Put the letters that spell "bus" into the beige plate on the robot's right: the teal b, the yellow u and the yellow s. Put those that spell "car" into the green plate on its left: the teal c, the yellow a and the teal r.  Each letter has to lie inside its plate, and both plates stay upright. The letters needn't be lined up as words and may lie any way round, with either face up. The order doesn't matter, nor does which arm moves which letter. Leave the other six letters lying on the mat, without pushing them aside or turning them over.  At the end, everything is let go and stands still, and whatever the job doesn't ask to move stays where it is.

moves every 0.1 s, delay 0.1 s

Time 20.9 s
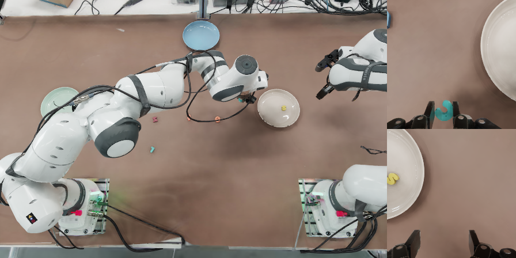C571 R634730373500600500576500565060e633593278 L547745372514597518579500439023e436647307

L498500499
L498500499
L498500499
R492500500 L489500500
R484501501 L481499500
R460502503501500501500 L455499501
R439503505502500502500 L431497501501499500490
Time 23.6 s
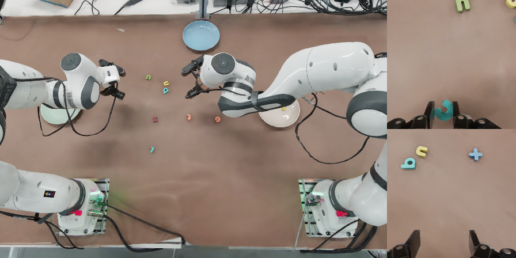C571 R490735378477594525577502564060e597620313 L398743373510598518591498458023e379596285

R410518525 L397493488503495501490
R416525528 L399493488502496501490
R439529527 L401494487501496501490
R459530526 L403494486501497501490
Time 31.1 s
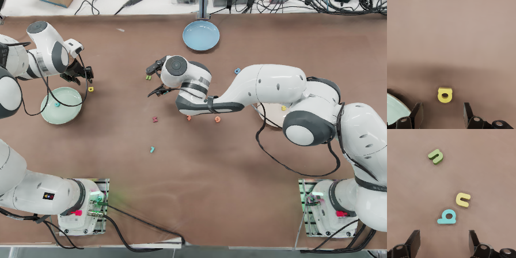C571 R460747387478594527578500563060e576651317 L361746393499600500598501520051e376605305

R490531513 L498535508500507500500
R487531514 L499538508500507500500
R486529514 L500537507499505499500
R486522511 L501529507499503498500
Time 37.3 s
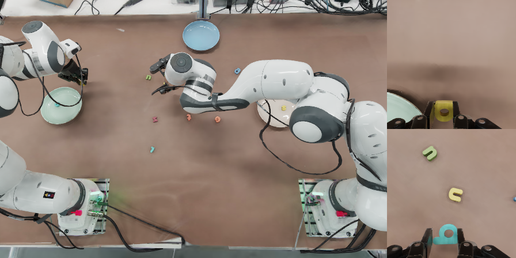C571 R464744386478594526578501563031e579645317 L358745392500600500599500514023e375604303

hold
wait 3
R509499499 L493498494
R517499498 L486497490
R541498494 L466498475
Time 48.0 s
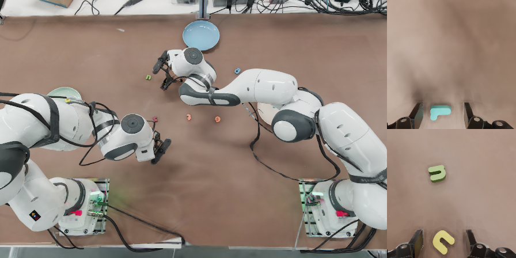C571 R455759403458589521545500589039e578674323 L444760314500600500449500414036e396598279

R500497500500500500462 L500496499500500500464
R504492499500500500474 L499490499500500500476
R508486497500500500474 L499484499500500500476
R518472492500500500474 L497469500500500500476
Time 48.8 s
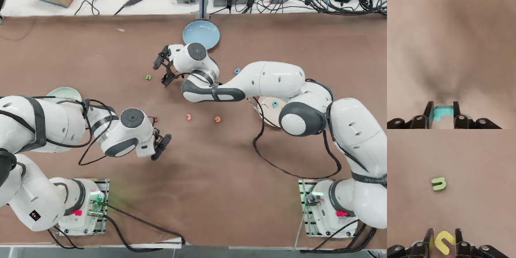C571 R458746403455587522544500590027e582660325 L444751317499600500450500414024e390595273

R536488478497502497490 L482475495
R524498481498502498490 L485486491
R515502484 L488492490
R511503488 L490493490
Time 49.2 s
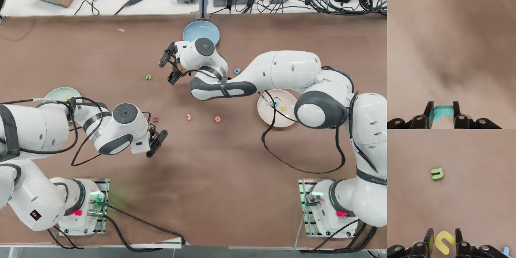C571 R465743400457588521544500590027e587649326 L442747318500600502450501414024e384593267

R510501491 L492493491
R510500493 L494492493
R510502492 L496492495
R508505492 L498493497
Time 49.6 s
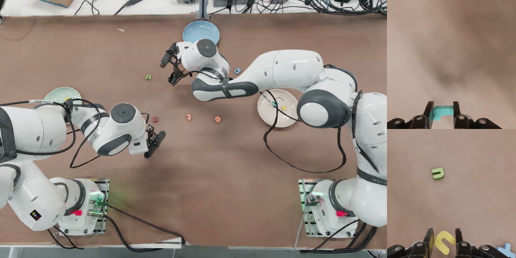C571 R466742400457588521546501589027e588647326 L440746316500600499449499414024e383593266

R504507494 L500496498
R501506496 L501499498
R499504500 L502501499
R498502502 L503503499
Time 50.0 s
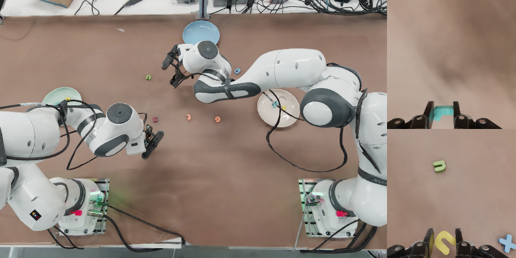C571 R468743398458588521546500589027e589645326 L439744316500600500449500414024e381593263

R498500503 L502503500
R497500502 L502502500
R497500502 L502502500
R497500502 L502502500
R497500502 L502502500
R497500502 L502502500
R497500502 L502502501
R497500502 L502502501
R498501501 L502502501
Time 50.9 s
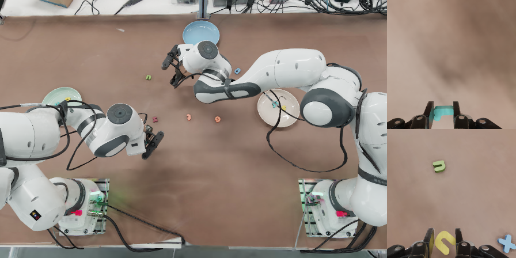C571 R468743398458588521546500589027e589645326 L439744316500600500449500414024e381593263

R498502500 L502502501
R498503500 L502502501
R498502500 L502501501
R498501499 L502501501
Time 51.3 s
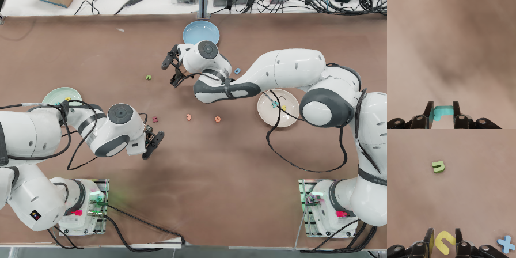C571 R468743399458588521546500589027e588645326 L440745316500600500449500414024e381593264

hold
hold
hold
hold
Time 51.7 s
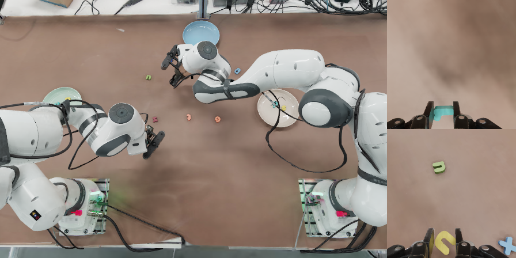C571 R467743398458588521546500589027e588646326 L440745316500600499449499414024e382593264

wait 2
R509499497 L492499504501498500490
R517499495499501499490 L484499508501495500490
R540499487499504499490 L462498519501489500490
R562498479499506499490 L440497529501483500490
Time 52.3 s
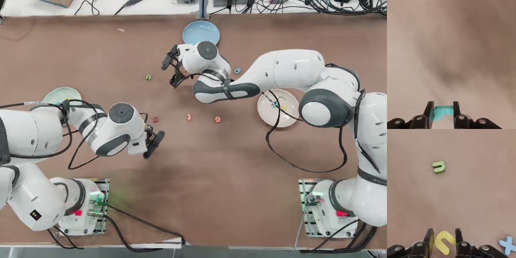C571 R468744398458588521547501589027e590643326 L438745317500600499453499412024e381593265

R586495470499509498490 L420495537501477500490
R603493464499511496490 L409491541502473499490
R613491459498513495490 L404488541503470500490
R617489456498514495490 L404487539504468500490
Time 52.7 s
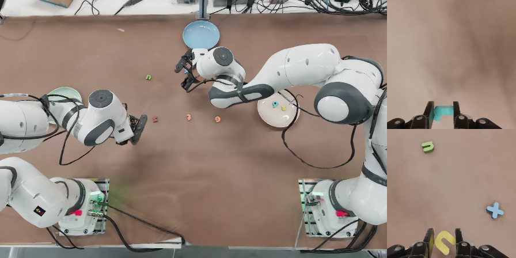C571 R488745394460588524554501584027e597631323 L415746329500600497481497402024e377593265

R617488455498516496490 L405487537503466500490
R616489455498516496490 L407488535502464501490
R614489456498517497490 L408489534502464501490
R610488456498517498490 L410490536501465502490
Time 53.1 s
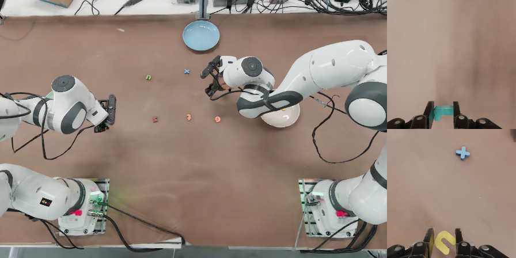C571 R518744385467590528565501576027e606614313 L387744341502600500519500402024e372592264

R607487457499516498490 L410491537500468502490
R605487457499516499490 L409494539499471502490
R603486457499515499490 L409503539498477503490
R600486456498514500490 L408511540497481503490
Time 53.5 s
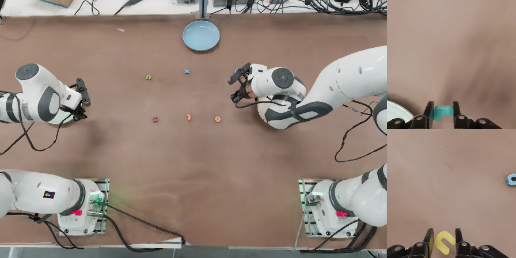C571 R548744377474591531575499566027e614604302 L361740352502600504551502414024e370593269

R597490455498511501490 L419526534496489503490
R595495455499509502490 L430539530496495502490
R584507459500506503490 L453543521496499501490
R572518462500504503490 L471542514497501501490
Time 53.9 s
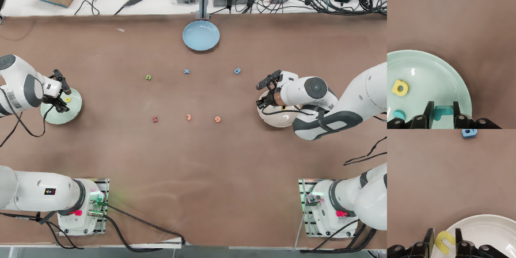C571 R576745369478592532581499559027e621599295 L340747361501600502560501420024e368596284

R548523471500503502490 L484532507
R532524482 L492522504
R520520493 L495512503
R514517498 L496506502
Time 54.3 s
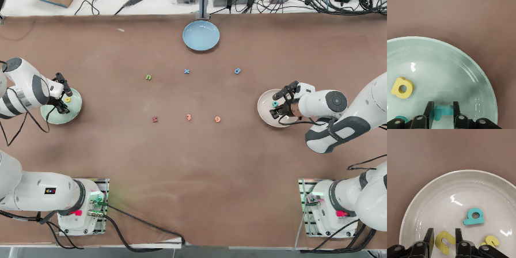C571 R586752361477592531582501558027e620600297 L337757362500600499560499420024e368601297

R513512501 L495501501
R511507503 L495499501
R510502505 L495499500
R509499505 L496499500
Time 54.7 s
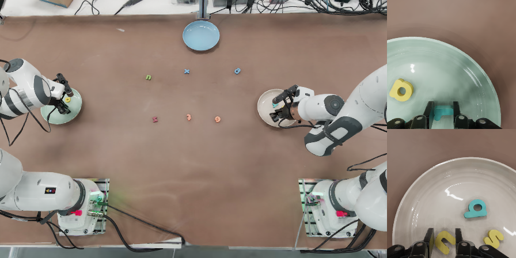C571 R587756360477592531582501558027e617602300 L337757362500600499560499420024e368601298

R509498505 L496499500
R509497504 L497499500
R509497504 L498499500501501500520
R508498502 L499499500501501500520
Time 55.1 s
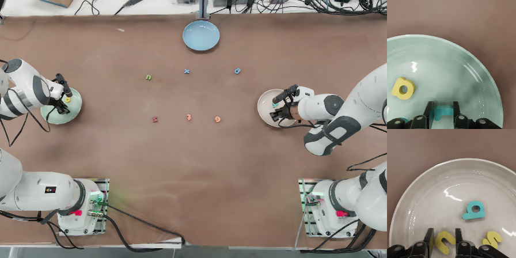C571 R587755362477592532582500557027e617602301 L336757362500600500559500419024e368601298

R506499499501501500520 L501499500500500500520
R505499497500501500520 L501499499500500500512
R503500496500500500520
R501499497500500501512
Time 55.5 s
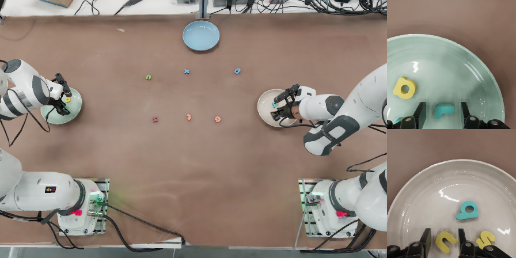C571 R589755362478592533582500557045e617602301 L336757363500600500559500419044e368601298

R500498499
hold
hold
R498499499
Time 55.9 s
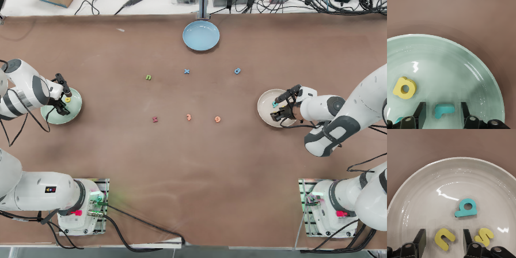C571 R589755362477592533583500556046e617602301 L336757363500600500559500419044e368601298

R498499499
hold
hold
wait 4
R500493499494500496514 L501492499
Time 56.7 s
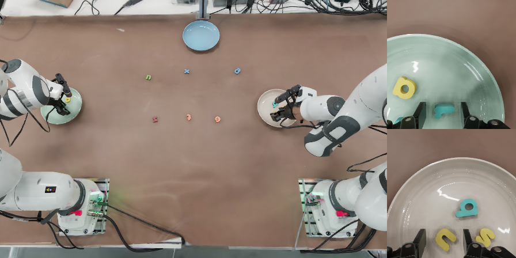C571 R589755362477592533583500556046e618602301 L336757362500600500559500419044e368601297

R500486499488500492514 L501484499
R504467500481502486513 L497463501500500500516
R506462510484502488500e531474443 L497465499499500500516
R510447508477502484500e522476433 L493450500500500500515
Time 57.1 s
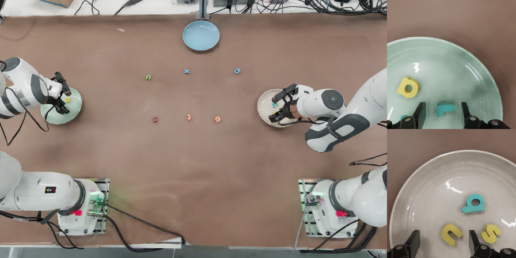C571 R590753362485596525582499557060e624599296 L336752363500600501559500419057e368599293

R511437499474500486500e516479431 L484443503
R509427494474500488500e513483434 L476436506
R505432496481500494500e511488445 L475445508
R505445499489500498500 L475458508
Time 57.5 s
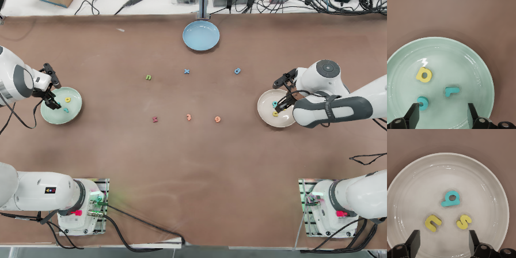C571 R596738364500600504582497557060e630594282 L332736365501600502559501419060e367595282

R501470498495501501500 L481477504
R496491495496501502500 L486491502497500502500
R490502495496501502500 L489498500497501502500
R489504495497501502500 L490499500497501502500
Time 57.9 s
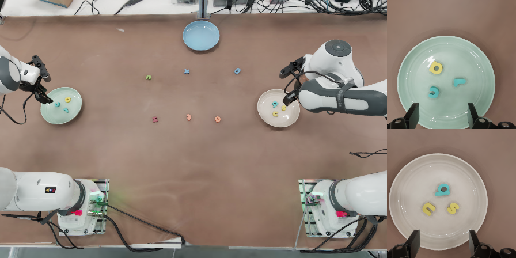C571 R599729364502600502582497557060e632592273 L330731366502600503559501420060e366594277

R488504496497501503500 L490499500497501502500
R488504497497501503500 L490499500497501502500
R490504497497501502500 L491499501497500502500
R492503499 L492500502
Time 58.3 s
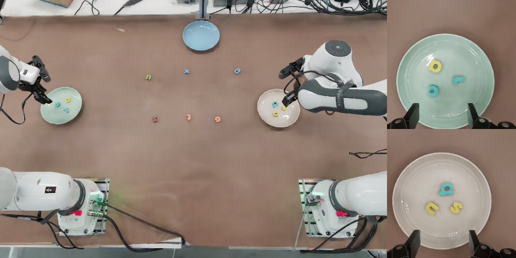C571 R597730363501600501582499557060e632592273 L329730366501600501558501419060e366594277

R494501501 L495502502
R495500503 L497503502
R497499503 L499504501
R498499502 L500503501
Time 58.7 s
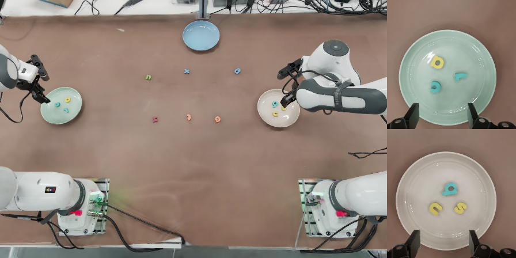C571 R596731363500600499582500557060e631593275 L327730366500600500559500419060e366595278

hold
hold
L502498501
L502498501
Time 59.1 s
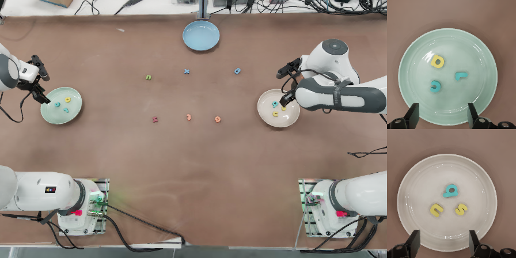C571 R596731363500600499582500557060e631593275 L327731366499600499559500419060e366595279

L502499500
L502499500
L502499500
L502499500
L502499500
L502499500
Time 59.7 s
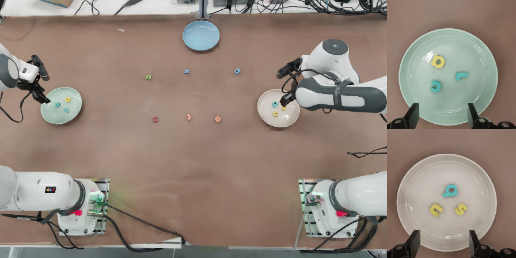C571 R596731363500600499582500557060e631593275 L327731366499600499559500419060e366595279

L502499500
hold
hold
hold
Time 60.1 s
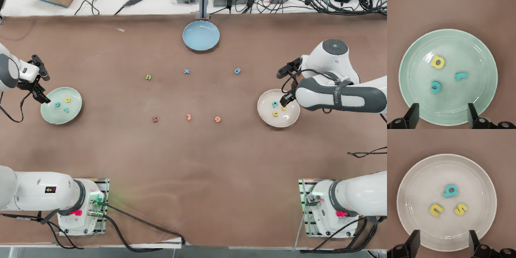C571 R596731363500600499582500557060e631593275 L327731366499600499559500419060e366595279

hold
hold
hold
hold
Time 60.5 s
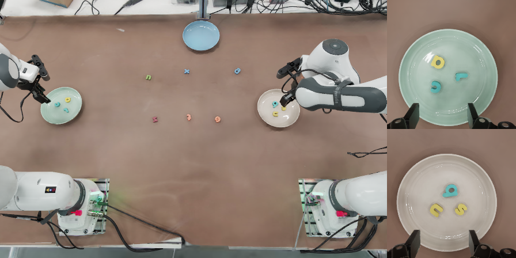C571 R596731363500600499582500557060e631593275 L327731366499600499559500419060e366595279

hold
hold
hold
hold
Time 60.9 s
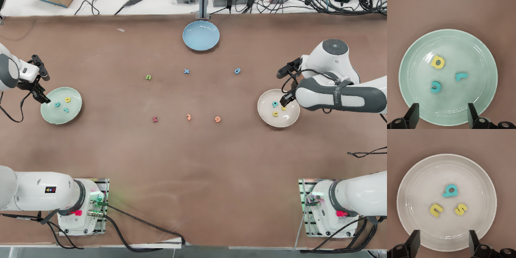C571 R596731363500600499582500557060e631593275 L327731366499600499559500419060e366595279

done
